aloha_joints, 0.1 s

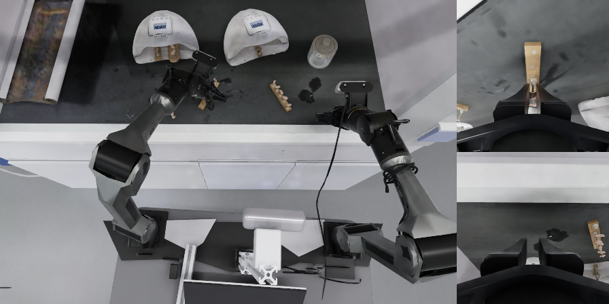R joints 11 77 -57 -4 44 10, 331 -249 97, 53 3 -85, -6 100 1, 14. L joints -19 106 -79 -5 40 8, 427 130 38, 42 -20 -88, 43 90 0, 8. Camera -44 40 852, 31 2 -95, 5 -100 0
[-0.338, 1.850, -1.377, -0.080, 0.705, 0.145, 0.10, 0.195, 1.345, -0.986, -0.078, 0.763, 0.171, 0.16]

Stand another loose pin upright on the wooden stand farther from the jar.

[-0.340, 1.854, -1.353, -0.076, 0.671, 0.144, 0.03, 0.195, 1.345, -0.986, -0.078, 0.763, 0.171, 0.17]
